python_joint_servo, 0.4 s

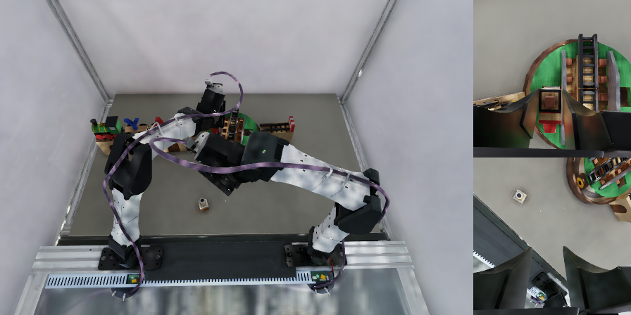R joints 73 90 104 -78 24 12, 155 -17 279, 48 30 -82, 76 -61 22, 45. L joints -34 118 97 -20 -20 -18, 488 32 141, 78 -13 -61, -14 -99 3, 31. Camera -184 -23 902, 54 -2 -84, -2 -100 2
right.servo_j([1.272, 1.565, 1.818, -1.356, 0.421, 0.214])
right.gripper.move(0.045)
left.servo_j([-0.601, 2.055, 1.691, -0.353, -0.345, -0.318])
left.gripper.move(0.031)

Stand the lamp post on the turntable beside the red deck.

right.gripper.move(0.043)
left.servo_j([-0.600, 2.075, 1.690, -0.357, -0.351, -0.307])
left.gripper.move(0.000)
